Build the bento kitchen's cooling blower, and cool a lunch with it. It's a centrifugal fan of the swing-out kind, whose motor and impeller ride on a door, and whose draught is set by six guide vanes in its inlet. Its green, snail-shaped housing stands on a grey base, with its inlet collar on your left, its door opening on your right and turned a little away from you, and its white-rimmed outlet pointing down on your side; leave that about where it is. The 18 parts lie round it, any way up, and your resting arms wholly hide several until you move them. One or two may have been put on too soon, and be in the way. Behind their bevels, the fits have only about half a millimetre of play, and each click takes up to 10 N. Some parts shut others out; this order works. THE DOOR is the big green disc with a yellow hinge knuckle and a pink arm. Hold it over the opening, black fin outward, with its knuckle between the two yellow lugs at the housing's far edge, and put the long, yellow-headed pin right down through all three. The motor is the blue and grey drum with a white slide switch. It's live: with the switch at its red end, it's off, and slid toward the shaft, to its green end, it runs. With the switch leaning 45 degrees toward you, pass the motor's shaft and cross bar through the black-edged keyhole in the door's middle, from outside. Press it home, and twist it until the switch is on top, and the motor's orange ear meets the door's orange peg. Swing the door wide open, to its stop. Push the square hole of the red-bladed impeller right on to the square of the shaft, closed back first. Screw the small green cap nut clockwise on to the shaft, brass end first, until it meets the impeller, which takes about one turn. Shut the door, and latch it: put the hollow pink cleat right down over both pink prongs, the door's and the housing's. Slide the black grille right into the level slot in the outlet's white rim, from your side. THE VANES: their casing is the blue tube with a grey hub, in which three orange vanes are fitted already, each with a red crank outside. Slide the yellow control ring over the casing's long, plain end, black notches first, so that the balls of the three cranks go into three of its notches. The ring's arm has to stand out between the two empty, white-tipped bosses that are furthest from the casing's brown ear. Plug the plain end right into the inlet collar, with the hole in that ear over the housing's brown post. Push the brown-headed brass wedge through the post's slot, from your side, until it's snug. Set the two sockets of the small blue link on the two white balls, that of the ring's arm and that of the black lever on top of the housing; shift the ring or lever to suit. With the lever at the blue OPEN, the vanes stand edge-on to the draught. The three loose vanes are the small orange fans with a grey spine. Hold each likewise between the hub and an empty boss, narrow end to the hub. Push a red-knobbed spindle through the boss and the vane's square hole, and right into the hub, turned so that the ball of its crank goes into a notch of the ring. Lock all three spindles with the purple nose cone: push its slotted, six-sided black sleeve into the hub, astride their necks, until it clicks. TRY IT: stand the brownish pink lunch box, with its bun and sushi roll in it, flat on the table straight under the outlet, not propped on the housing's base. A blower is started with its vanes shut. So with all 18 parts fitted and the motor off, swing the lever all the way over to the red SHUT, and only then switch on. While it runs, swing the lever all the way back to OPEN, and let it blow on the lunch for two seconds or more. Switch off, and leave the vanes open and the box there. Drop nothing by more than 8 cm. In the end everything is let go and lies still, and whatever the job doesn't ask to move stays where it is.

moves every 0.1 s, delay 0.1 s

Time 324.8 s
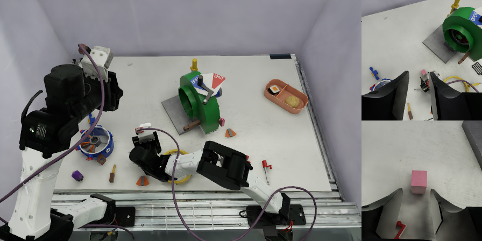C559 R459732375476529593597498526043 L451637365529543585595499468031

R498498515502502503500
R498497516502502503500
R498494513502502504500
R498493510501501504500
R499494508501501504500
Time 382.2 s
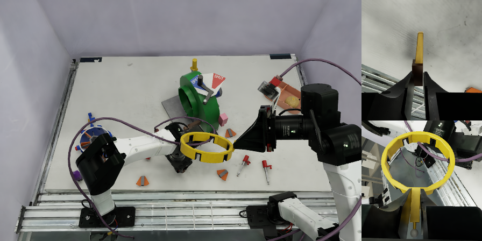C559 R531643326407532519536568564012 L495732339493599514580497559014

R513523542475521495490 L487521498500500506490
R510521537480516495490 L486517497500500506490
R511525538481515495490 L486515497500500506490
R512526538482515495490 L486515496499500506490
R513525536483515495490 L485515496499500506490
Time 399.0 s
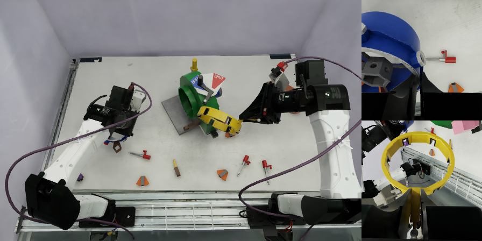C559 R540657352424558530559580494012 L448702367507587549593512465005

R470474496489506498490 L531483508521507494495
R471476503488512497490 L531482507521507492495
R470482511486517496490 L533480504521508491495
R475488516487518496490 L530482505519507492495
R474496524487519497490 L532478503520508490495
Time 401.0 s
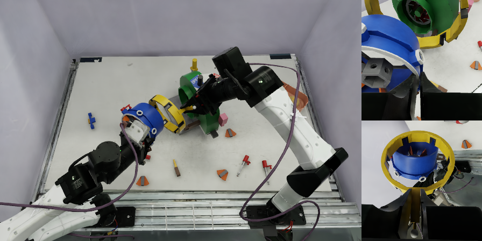C559 R499655359434571525553568449012 L474673345559523578580501440005

R497499504502503499490 L518477493509506486496
R498499505502503499490 L516480495508505487496
R499499505502503500490 L514482494508506488496
R499498505502503500490 L514483494507506488496
R499498504 L514483493507506489496
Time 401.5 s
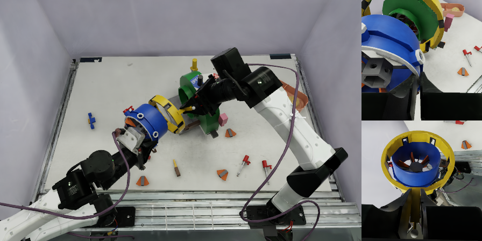C559 R499656359435571526553567448012 L476670341565513575576497435005

R499498502 L516483492507507489496
L516483492506507489496
L514485496506505491496
L513485498505504492496
L514487499505503493496
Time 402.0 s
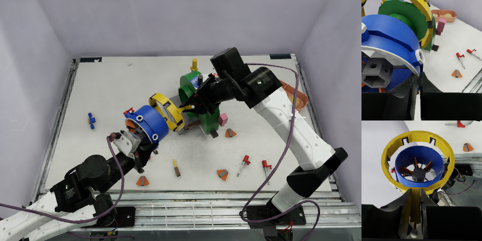C559 R499655360435571528552568448012 L477668338568507573573494432005

L513488500505503493496
L513488500505503493496
L512488501505503493496
L511487500504503494496
L510485500504503494496
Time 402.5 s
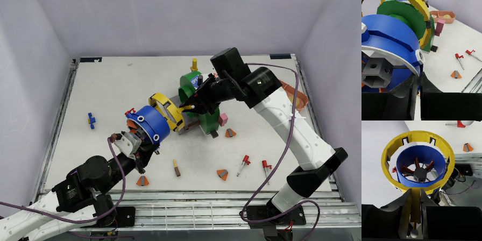C559 R499655360435571528552568448012 L478669338569506573573494432005

L508485500504502494496
L506487500503502495496
L504490499503501496496
L502493500
L501498500
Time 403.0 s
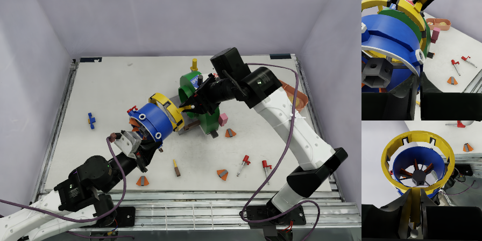C559 R499655360435571528552568448012 L480665338570500571571492430005

hold
L499503501
L499503501
L499502501
L499502501
L499502500
L499502500
L499502500
L499502500
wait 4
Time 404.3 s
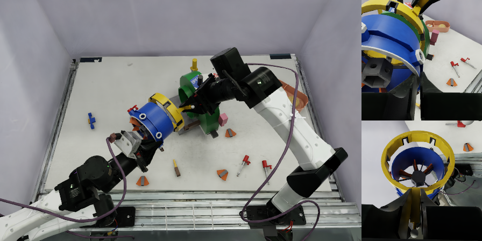C559 R498655360435571528552568448012 L480665338570499571571493430005

hold
hold
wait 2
R498502499497499501490
R496502498495498501490
R495504499494497502490
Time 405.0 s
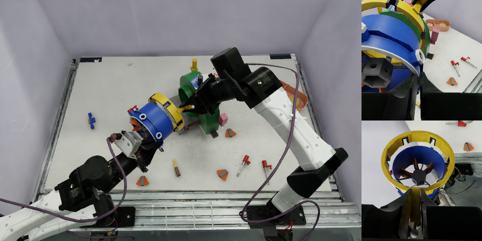C559 R498655359434570527552568448012 L480665338570500571571493430005

R495505501494498501490
R495506502495498500490
R496507504496499499490
R497506503496499499490
R497505503496500499490
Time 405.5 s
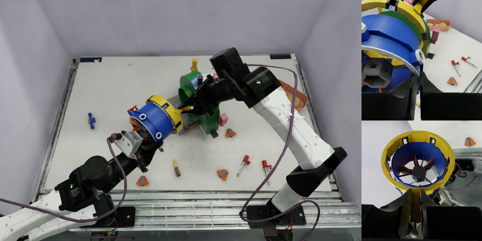C559 R497655358433570524552568448012 L480665338570500572571493430005

R498504503497500500490
R498504503497500500490
R498504502497500500490
R499502502
hold
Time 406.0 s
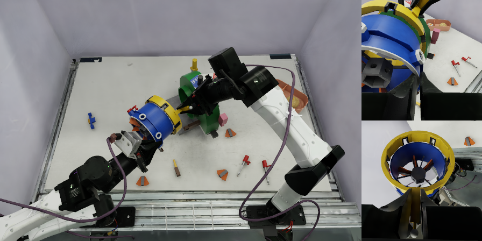C559 R496656359432570522552567447012 L480665338570500572571493430005

R502499501
R502499501
R502499501
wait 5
R500499500
R498499499
R497499498
R495499497501501500490
R493498495
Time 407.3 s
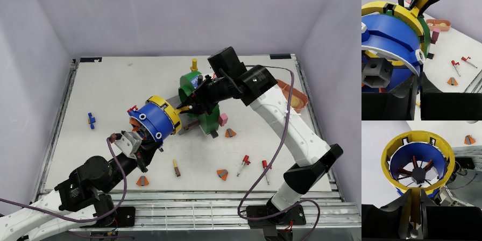C559 R497657359433571521552566445012 L480665338570500572571493430005

R492498493
R492498493
R492497493
R491497491
R490497490
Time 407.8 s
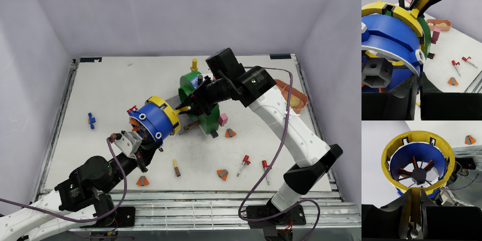C559 R496657359434572522551565443012 L480665338570500572572493431005

R489497490
R489498489 L500498500
R491498491 L500498500
R492498492 L500498500
R492498492
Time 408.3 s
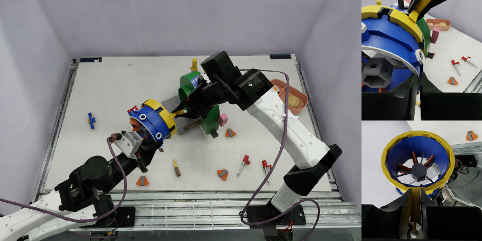C559 R493656355433572521552565444012 L480666338570501571571493430005

R492498492 L500498500
R493499493
R495499495
R497499497
R497500498
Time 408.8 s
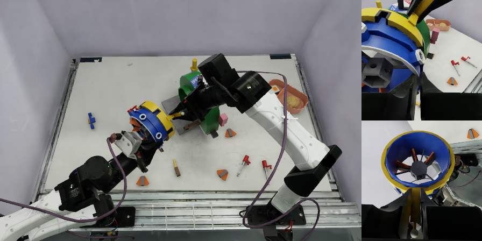C559 R491656354433572521552565444012 L480665338570500571571493430005

R497500498
R497500498
R497500498
R498501499
hold
hold
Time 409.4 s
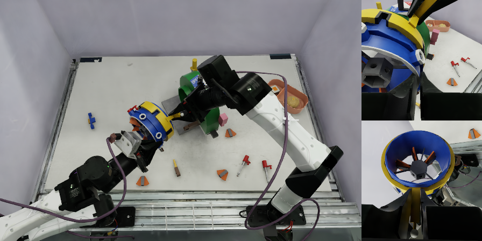C559 R491656353433571522551566445012 L480665338570500571571493430005

hold
hold
R498501499
R497500498
R496500496
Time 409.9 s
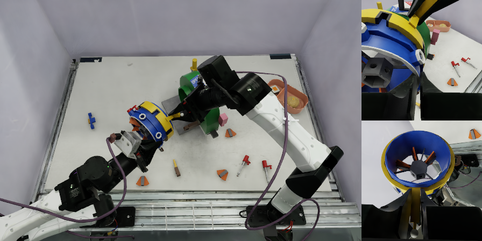C559 R490656353433570523551566446012 L480665338570500572572493430005

R496500496
R496500495
R496499496
R496499495500499499490
R496499495
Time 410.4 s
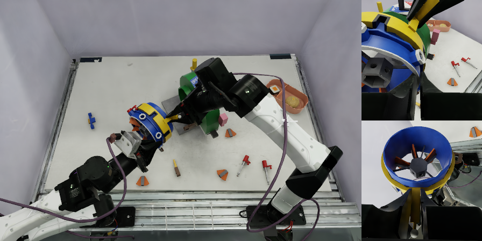C559 R489656351433571522552566446012 L480665338570500572572493430005

R496498495500499500490
R495497494499498500490
R496497494
R497497495
R497497496
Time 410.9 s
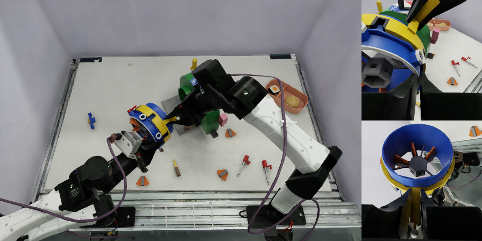C559 R488656350433571522552566446012 L480665338570500572571493430005

R498497497
R498497497
R498497497
R498497497
R498497497
R498498497
R498499497
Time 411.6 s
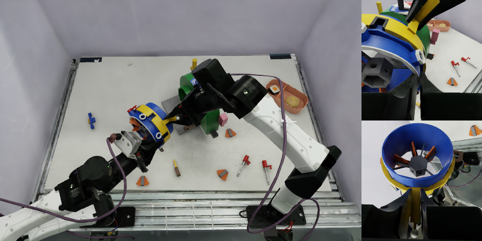C559 R488655350433571522552566446012 L480665338570500571571493430005

R498499497
R498499497
R498499497
R498499497
R498499497
R498499498
R498499498
R499499498
R499500498
R499500498
R499500498
R499500498
R499500498
R499500498
R499500498
R499500498500499501514
R499500498500499501514
R499500498500499501513
R506505508502504497500
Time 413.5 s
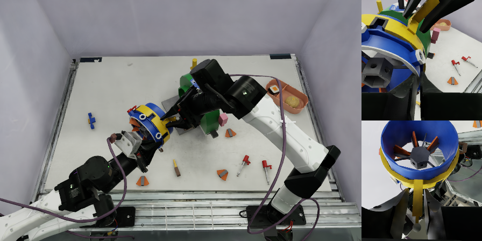C559 R485654346429569516553567448024 L480666338570501572572493430005

R510508515503507495500 L500496501
R511509516503508495500 L500496501
R510508514502507495500 L500496501
R509508510502505495500 L501496500
R507506505501503496500 L500496500
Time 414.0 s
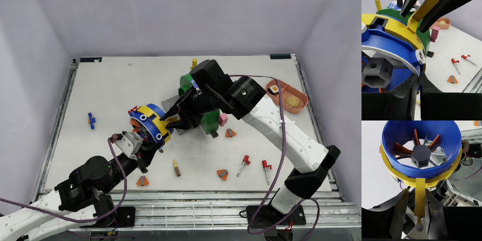C559 R486654347430569517553567447025 L480666338570502571571493430005

R515501504501501496500 L500496501
R524497505500500495500 L500496501
R532491507501499496500 L500497501
R534484505502498497500 L500497501
R537489500506494496500
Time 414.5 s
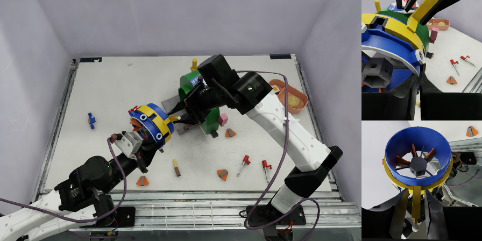C559 R492654352434572522553565446025 L480665338571500571571493429005

R540496494509491493500
R538512486514489489500
R533527480516488485500
R521528482512490487500
R513530489515492487500
